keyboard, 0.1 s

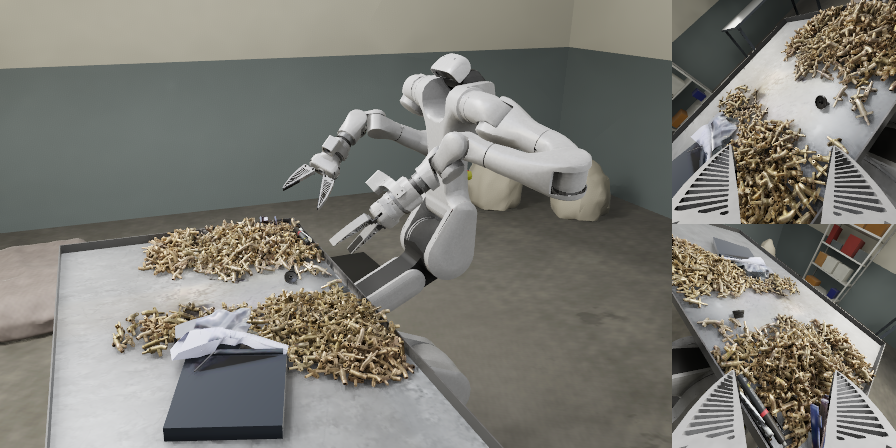R -108 647 2024, -54 58 -61, -84 -37 38, 119. L 19 647 1611, -76 65 -6, 36 49 80, 119. Camera 804, 0 34 94, 100 0 0

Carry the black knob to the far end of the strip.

R> a3 s2 i2 q4 L> a4 r1 w1 k1 e1 l1 x1
